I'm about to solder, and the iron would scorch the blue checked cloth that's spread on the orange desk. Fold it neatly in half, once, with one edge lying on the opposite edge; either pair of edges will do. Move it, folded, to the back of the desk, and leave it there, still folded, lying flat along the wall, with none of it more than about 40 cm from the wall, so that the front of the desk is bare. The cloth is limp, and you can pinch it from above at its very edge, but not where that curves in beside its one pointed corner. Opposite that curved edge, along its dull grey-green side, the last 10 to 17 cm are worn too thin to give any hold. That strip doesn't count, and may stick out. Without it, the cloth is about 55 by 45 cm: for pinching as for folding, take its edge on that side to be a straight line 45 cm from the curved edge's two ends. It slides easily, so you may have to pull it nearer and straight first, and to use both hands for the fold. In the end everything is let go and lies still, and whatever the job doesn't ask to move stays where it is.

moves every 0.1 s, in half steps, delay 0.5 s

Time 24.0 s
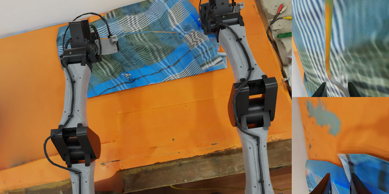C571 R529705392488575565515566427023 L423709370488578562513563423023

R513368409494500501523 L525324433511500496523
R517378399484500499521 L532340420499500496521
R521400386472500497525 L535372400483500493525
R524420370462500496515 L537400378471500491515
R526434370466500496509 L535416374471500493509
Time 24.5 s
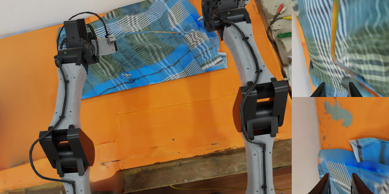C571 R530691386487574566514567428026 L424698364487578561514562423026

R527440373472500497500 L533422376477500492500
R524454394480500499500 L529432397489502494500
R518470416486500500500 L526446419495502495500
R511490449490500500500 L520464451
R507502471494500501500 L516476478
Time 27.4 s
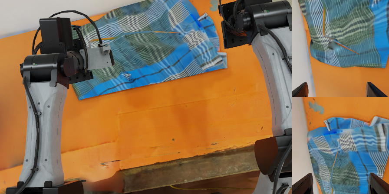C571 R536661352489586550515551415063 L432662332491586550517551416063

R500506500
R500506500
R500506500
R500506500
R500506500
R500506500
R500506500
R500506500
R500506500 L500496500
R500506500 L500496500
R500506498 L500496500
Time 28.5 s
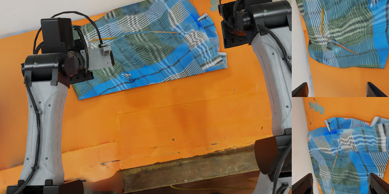C571 R536661352489586550515551416063 L432664332491586549517550415063

done
